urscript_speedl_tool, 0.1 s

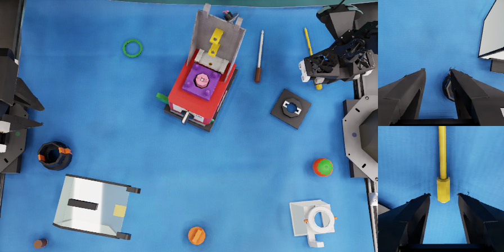R 334 759 288, 1 100 -3, 99 -1 11, 26. L -257 563 146, 49 87 -1, 0 -1 -100, 22. Camera 790, 1 97 22, 100 -1 0

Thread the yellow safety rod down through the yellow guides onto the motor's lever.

speedl(in_tool([0.003, 0.000, 0.010, 0.00, 0.00, 0.00]), a=5) # right
rq_move(153) # right
speedl(in_tool([0.000, 0.000, 0.000, 0.00, 0.00, 0.00]), a=5) # left
rq_move(167) # left
